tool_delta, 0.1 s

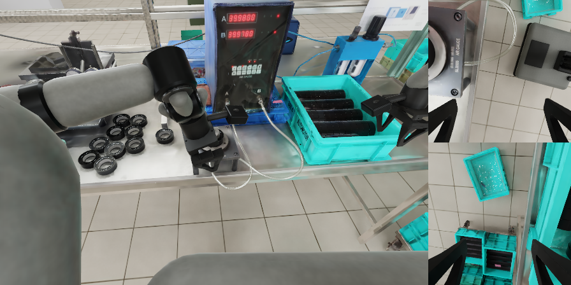R 457 374 399, 1 99 -14, -11 14 98, 63. L -14 385 342, 25 97 8, 27 1 -96, 85. Base. Camera 564, 0 71 70, 100 0 0

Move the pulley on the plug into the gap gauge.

R500500500500500500501 L500500500500500500499 B510501499
